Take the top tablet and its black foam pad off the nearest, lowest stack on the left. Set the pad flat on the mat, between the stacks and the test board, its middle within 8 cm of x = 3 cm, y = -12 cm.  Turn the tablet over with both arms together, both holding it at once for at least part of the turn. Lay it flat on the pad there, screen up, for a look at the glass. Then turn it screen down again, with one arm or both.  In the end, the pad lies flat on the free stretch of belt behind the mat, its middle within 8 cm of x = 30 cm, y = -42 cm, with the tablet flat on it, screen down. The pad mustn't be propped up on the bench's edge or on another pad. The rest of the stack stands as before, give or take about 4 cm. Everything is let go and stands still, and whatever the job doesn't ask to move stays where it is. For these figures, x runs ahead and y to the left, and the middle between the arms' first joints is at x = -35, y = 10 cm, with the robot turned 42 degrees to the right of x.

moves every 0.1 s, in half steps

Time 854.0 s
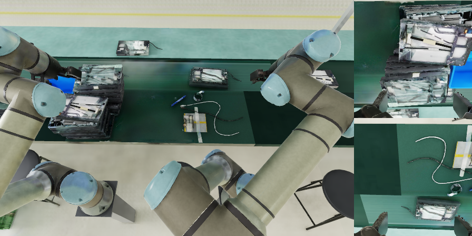C557 R586645383501589547400500502087 L392645385500588547400499502087

R488504508499496504500 L496504502499496499500
R474508514500490508500 L492508503499494499500
R438518530498476520500 L479520505496484496500
R412526542499468528500 L471528509494478495500
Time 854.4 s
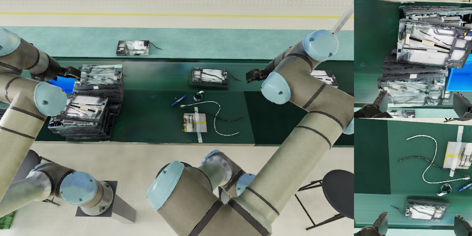C557 R579647387489588546401492493087 L389646386499589546400501496087

R364534553495454541494 L457542512491468492500
R336534554496448550494 L450550514490462491500
R303528549495442560491 L437560516487454488500
R291520541492442566500 L433564518487450488500
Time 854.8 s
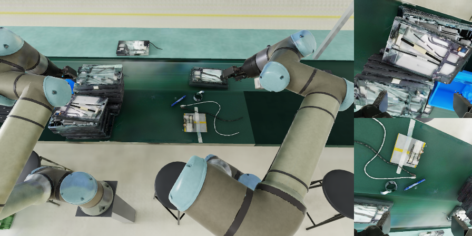C557 R548653396447579532417460462080 L379656388494592538405506471087

R286508529491448567493 L430568518485448487500
R291502520490452569500 L432568519485448487500
R301498510487462566492 L432568519485448487500
R308496508482466565500 L432564519487450488500
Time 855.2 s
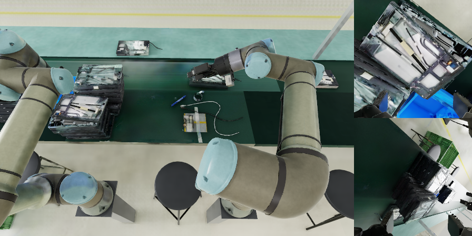C557 R514654399416553509451431447074 L368667391491596528418509444087

R316498507479476559492 L432564519487450488500
R322502510476482557500 L432564519487448488500
R329516508473490551493 L432564519485448487500
R332526508470494546500 L432564519485448487500
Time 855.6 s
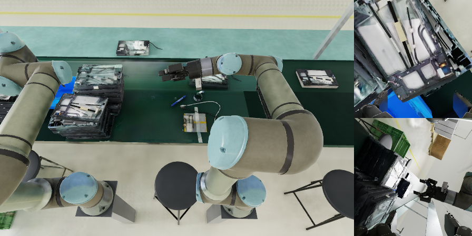C557 R477656401402515491490410458065 L354680395492599515445508417087

R335548505468500536493 L433564518487450488500
R335562505465504530500 L433564518487450488500
R338592495463508520492 L440556516488454489500
R340610493465512512500 L446550516488460489500
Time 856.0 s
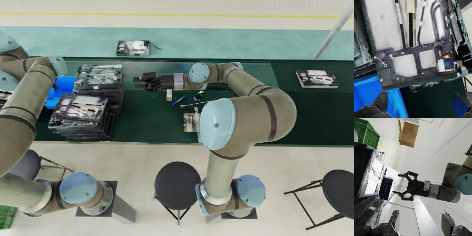C557 R446669401400495493506402479057 L342691398496600505473504404087

R353628481469514502493 L460540512491468492500
R364634472470512497500 L467534510493474493500
R395624468477510493495 L479522505496482496500
R415610466482508490500 L486514504497488497500
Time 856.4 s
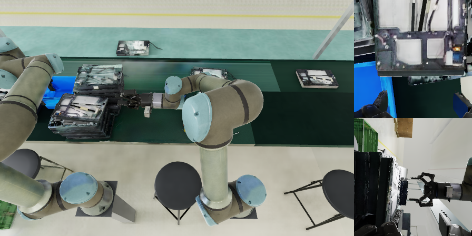C557 R423692395400497502503400496051 L337697400500600500488500401087

R449574476490506491500 L493506502
R464552484493504493500 L496502502
R486522495
R491510498
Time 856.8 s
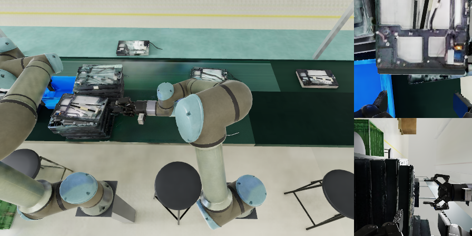C557 R417701392400500504500400501050 L336697400500600500490500401087

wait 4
L501510499
L501518499
L501544496
L501560493
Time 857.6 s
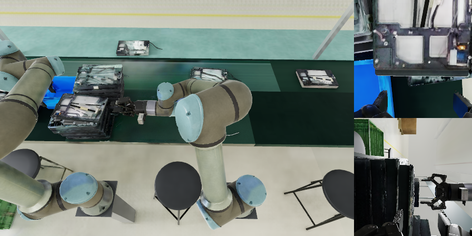C557 R417701393400500504500400500050 L336700400500600500490500401087

L502564491
L501554493
L511534488
L519520485500496500500
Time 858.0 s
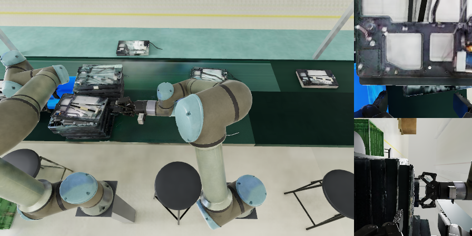C557 R417701393400500504500400500050 L337711398500600500490500400087

L529504480500492500500
R499500499 L531500480500490500500
R490500499 L526498483500492500500
R481500497 L518500489
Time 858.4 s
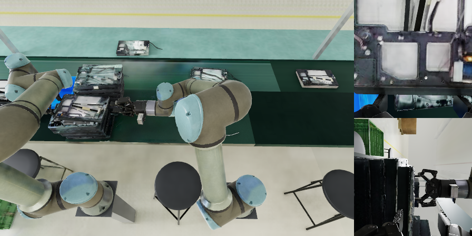C557 R416701393400500504500400500050 L342711395500600500495500400087

R470502497 L504492496
R464504495 L497482497
R463504496 L496480499
R464502495 L497482500
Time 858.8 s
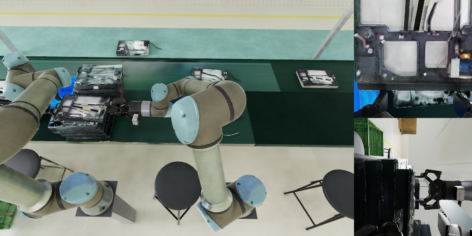C557 R410701392400500504500400500050 L342709394500600499496499400087

R473502497 L508490500
R479502497 L516494501
R490502499 L534498498
R496500499 L542500498
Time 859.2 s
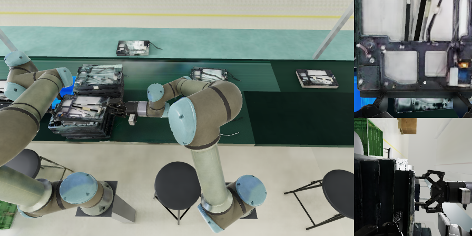C557 R406701392400500504500400500050 L345708394500600500496500400087

L542498498
L534500498
L515496498
L501494499
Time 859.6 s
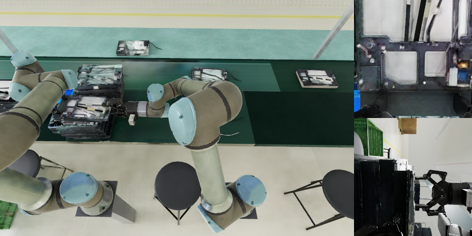C557 R406701392400500504500400500050 L350708394500600500496500400087

R501510499 L490466499500502500500
R503520500 L489438501500506500500
R503532500 L510394501503518500500
R503536500 L531370501503530500500
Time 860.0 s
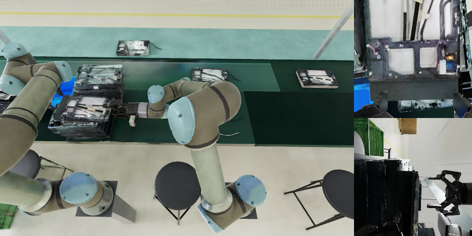C557 R406704391400500504500400500050 L349698394500600499492499400087

R497526500 L562368502503550500500
R493514502 L577386501500562500500
R482504502 L591412501500576500500
R475502501 L595426502500580500500
